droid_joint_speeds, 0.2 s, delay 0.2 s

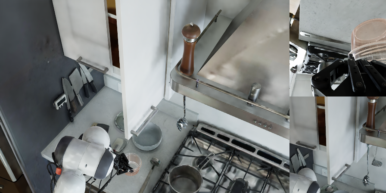R joints -22 21 42 -139 -85 124 145, 491 37 85, 36 -60 -72, 85 53 -2, 7. Camera -258 -607 1753, 54 40 -74, 59 -80 0

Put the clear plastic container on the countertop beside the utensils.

[0.01, 0.04, -0.02, 0.01, -0.02, 0.01, 0.01, 1.00]
